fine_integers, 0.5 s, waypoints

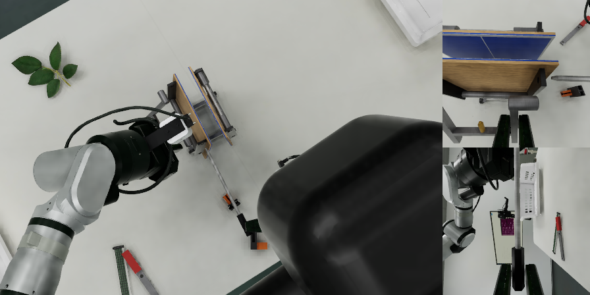R 136 27 157, 45 89 0, 0 0 -100, 13. L 347 65 142, -7 -61 -79, -100 10 1, 8. Camera 156 80 1167, 13 -9 -99, -56 -83 0
13605,2731,15695,-15399,3688,-3704,1311,34734,6511,14203,17426,-19146,5828,769

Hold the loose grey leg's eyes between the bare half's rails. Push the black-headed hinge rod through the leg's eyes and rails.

14003,2832,15625,-15401,3657,-3634,0,34671,5973,14112,17428,-19185,5843,0
